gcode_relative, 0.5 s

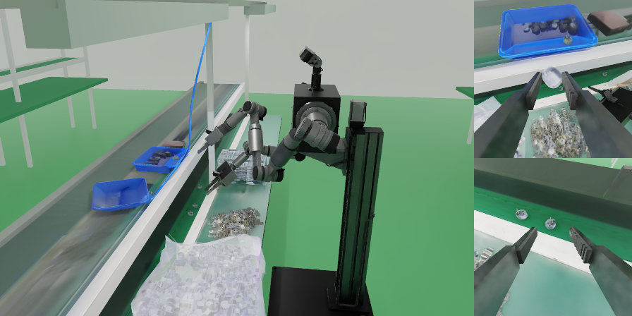R 506 -142 81, 70 26 -67, 35 -94 0, 45. L 485 46 368, 70 -16 -70, -22 -97 0, 26. Camera 84 1767 973, 13 -93 -34, -99 -14 0

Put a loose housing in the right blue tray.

T1 G91 G1 X41.1 Y13.3 Z-30.3 A0.0 B-0.3 C-0.8 S44.3
T2 G91 G1 X124.3 Y-3.3 Z-13.8 A0.4 B0.2 C12.3 S13.8
